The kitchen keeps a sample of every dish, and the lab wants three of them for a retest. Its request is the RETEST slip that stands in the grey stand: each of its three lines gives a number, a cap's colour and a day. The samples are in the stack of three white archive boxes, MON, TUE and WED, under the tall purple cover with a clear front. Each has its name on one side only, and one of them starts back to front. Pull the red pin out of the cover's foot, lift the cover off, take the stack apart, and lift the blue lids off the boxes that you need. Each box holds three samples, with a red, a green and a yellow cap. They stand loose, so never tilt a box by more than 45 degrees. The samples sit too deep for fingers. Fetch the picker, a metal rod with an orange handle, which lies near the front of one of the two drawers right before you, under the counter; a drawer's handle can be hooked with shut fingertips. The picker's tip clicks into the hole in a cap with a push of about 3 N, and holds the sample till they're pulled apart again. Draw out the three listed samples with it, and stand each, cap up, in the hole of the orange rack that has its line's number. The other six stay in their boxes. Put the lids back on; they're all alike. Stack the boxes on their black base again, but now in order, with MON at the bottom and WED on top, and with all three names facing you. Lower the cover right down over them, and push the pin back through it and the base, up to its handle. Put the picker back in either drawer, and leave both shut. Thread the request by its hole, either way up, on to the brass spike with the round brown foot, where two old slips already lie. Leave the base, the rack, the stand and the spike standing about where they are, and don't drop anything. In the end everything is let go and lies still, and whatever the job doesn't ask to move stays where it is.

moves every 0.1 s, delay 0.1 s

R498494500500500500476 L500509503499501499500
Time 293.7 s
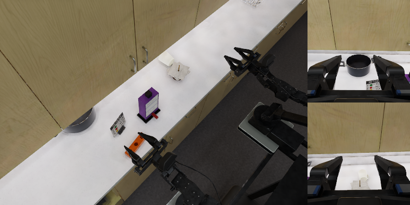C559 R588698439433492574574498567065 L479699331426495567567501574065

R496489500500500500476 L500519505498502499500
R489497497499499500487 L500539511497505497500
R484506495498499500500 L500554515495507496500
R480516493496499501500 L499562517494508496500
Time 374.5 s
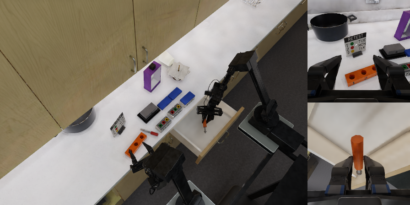C559 R577820408487598484598515515019 L480766350451521584586498551065

R459467499533454509490
R455464501535456511490
R452462501536457512490
R450460500537459512490
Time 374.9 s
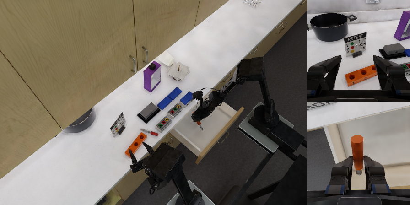C559 R562809407476596515572507569019 L480766350451521584586498551065

R448458500537461512490
R450459498532468517490
R450460498525473522490
R452461498516476526490
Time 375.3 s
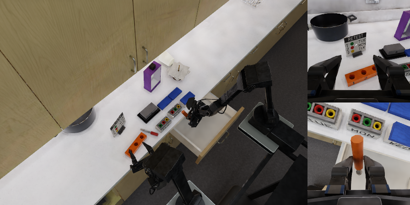C559 R546797406450579535538484591019 L480766350451521584586498551065

R454463497511476527490
R456464497504477528490
R459465499499479528490
R460469498494478527490
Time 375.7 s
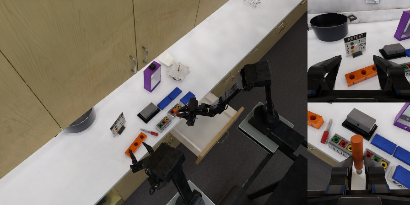C559 R531786404420556522518488598019 L480766350451521584586498551065

R458468497491476527490
R469486499493482520490
R481503500497489512490
R490506499499494506490
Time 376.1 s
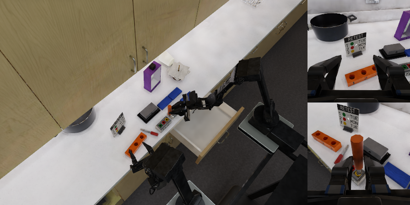C559 R521781404407537499498499600019 L480766350451521584586498551065

R493500500499498504490
R495496503500500503490
R496495505
R496495505
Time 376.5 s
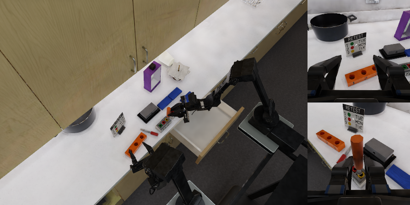C559 R520783402407535496495500600019 L480766350451521584586498551065

R496495505
R497496504
R498498502
R499498501
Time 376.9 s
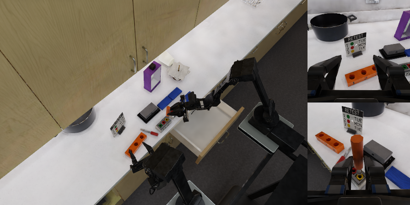C559 R520782403406534496496499600019 L480766350451521584586498551065

hold
hold
R500503501 L504497509500505500473
R500506500 L508495518500511500473
R500510500 L515502539498524500485
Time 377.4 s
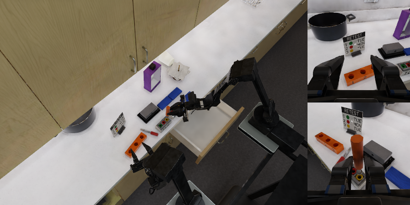C559 R519782403406534496496500600019 L481766352455522587589498546041

R500512500 L521511554494535499500
R500512500 L522532553488538498500
R500511500 L520550546483537498500
R500511499 L515546532485528500500
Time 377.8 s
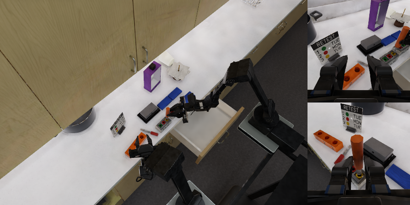C559 R519786403406534496496500600019 L489775369495534594600497506039

R500511500 L509534522489520502500
R500509499 L504517512494511502500
R500508499 L500507507498505502500
R501507499 L498501504
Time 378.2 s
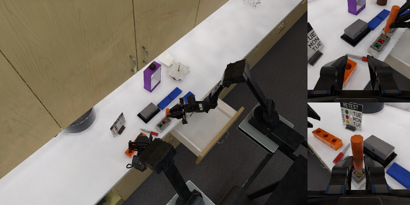C559 R519790403406533497496500600019 L492784374511544589599498489039

R500503499 L498499503
R501503499 L497498503
R501503499 L497498503
R501497499 L498498502
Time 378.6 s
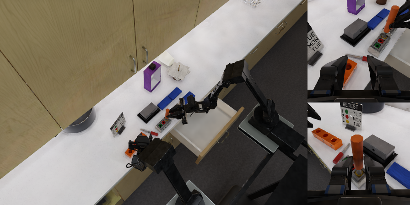C559 R519790404405532497496500600019 L491784375511543589599499489039

R500492499
R500482499
R499473499
R500463498
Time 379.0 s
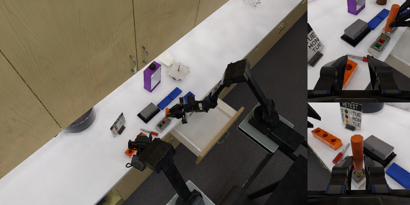C559 R519786404406534497496499600019 L491784375511543589599499488039

R502457498
R481464485499497501490
R460473472499495500490
R442484458499492500490
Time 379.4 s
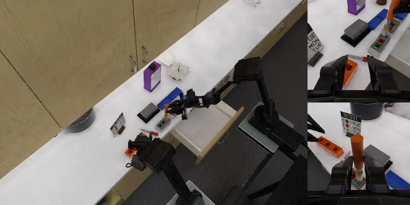C559 R514776402406535496496501600019 L491784375511543589599499488039

R434488451499491501490
R446494461499493500490
R461498471499495500490
R479498485
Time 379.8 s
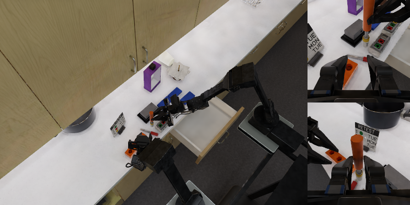C559 R494774389407535487487502599019 L491784375511543589599499488039

R490496492
R496496495
R497496495
R497495495
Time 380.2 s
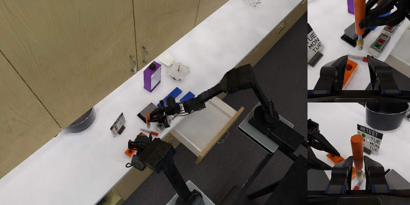C559 R493774388407535487487502599019 L491784375511543589599499488039

R497495495
R498496496
R499496497
R499497497
R499497499
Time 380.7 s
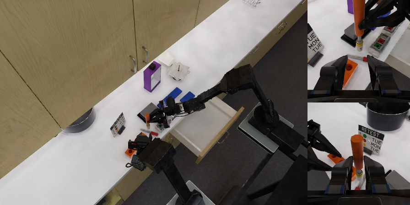C559 R492774387407534486486502599019 L491784375511543589599499488039

R499497500
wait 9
R500498501
R500498501 L501504507
R500498501 L503508515
L506515523
L508521528
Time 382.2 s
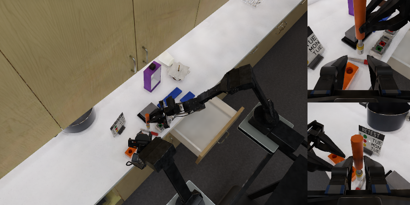C559 R492774387407534486486502599019 L491785379510543590599500489039

L507522528
L507521526
L504517521
L503514516
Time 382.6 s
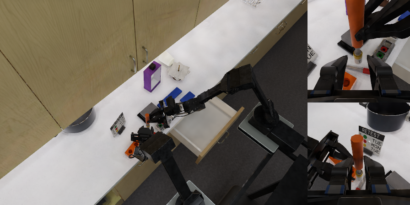C559 R492773387407534486486502599019 L494790389511543590599499488039

L501510509
L501507503
L500506500
L501505499
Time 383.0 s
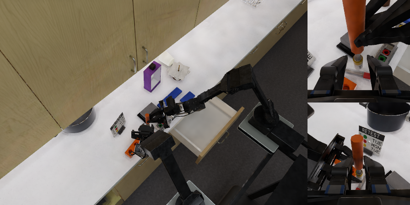C559 R492773387407534486486502599019 L494791392510543590599500488039

L501505499
L501505499
L501504499
L501503500
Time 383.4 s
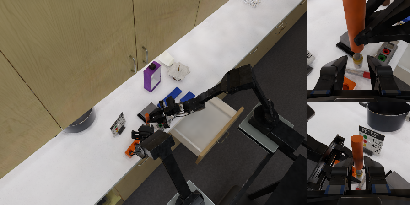C559 R492773387407534486486502599019 L494792391511543590599499489039

hold
hold
hold
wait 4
L500500499500500500472
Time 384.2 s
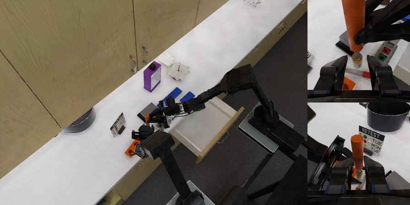C559 R492773387407534486486502599019 L494793391511543590599499489039

L500500499500500500472
L500500500500500500484
L499500500500500500492
L500500499500500500492
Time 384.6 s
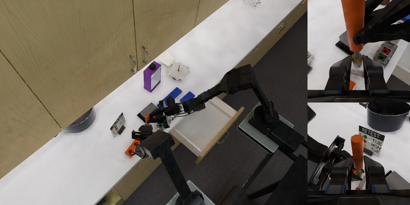C559 R492773387407534486486502599019 L494793391511543589599499488019

L500500500500500500492
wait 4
R499495500
R498489500
R503476504500501500490
R508466507501502501490
R530483525501506501490
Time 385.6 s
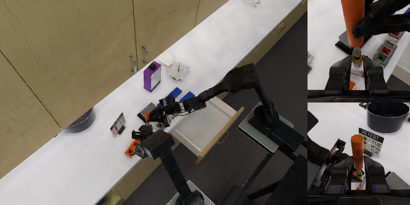C559 R493767387407534487486501599019 L494793392511543589599499488019

R550506542500509500490
R561520555500512500490 L496500496500494500490
R564523558500513500490 L493501493499488500490
R560523551500512500490 L490501488499479499490
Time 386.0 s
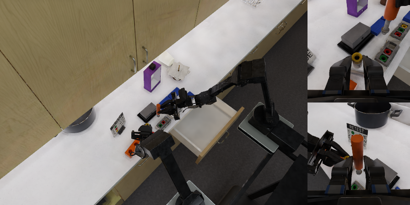C559 R512770404406534498499501600019 L492793391504543590600500495019

R557524546500511500490 L489499485499472499490
R538528528500507500490 L487497483500469500490
R522535513499503498490 L484495482500468500490
R510528500 L483499480500467500490
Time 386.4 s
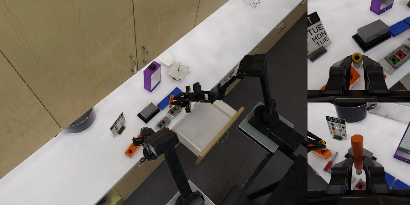C559 R525776417405531508509501600019 L487794385473545585595499530019

R507519497 L483502480500467500490
R505513498 L489508485500477500490
R505512499 L496517489499488500490
R505511499 L498514492499495500490
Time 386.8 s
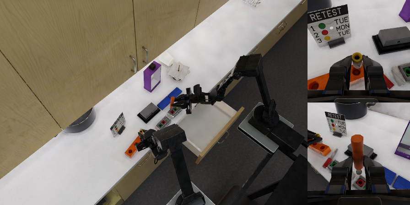C559 R526778416405532508508501600019 L482797381450545574582498557019

R505511499 L500506497
R504508499
R502505499
R502503499 L502501501
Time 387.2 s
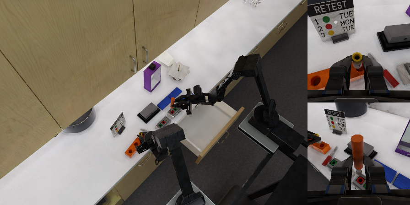C559 R526780416406533507508501600019 L482798380448545573581499558019

L502501501
L502500501
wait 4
R501505500 L501503501
R502509502 L502506502
